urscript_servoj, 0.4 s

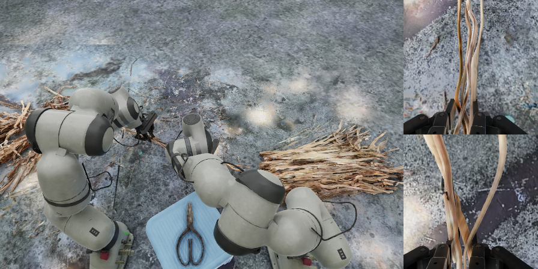R joints -68 -42 115 -124 49 130 131, 365 13 69, -2 -5 -100, -90 44 0, 25. L joints -28 18 21 -130 -36 136 135, 491 272 64, -14 -29 -95, -90 43 0, 27. Camera -178 -39 1161, 54 3 -84, 3 -100 -2
servoj([-1.1888, -0.7300, 2.0116, -2.1663, 0.8631, 2.2702, 2.2782]) # right
rq_move(184) # right
servoj([-0.4950, 0.3157, 0.3656, -2.2757, -0.6294, 2.3813, 2.3632]) # left
rq_move(177) # left

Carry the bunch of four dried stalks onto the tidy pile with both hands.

servoj([-1.0406, -0.6319, 1.7889, -2.1699, 0.7216, 2.1446, 2.2955]) # right
rq_move(255) # right
servoj([-0.5165, 0.1216, 0.4009, -2.2924, -0.4689, 2.2582, 2.1782]) # left
rq_move(255) # left
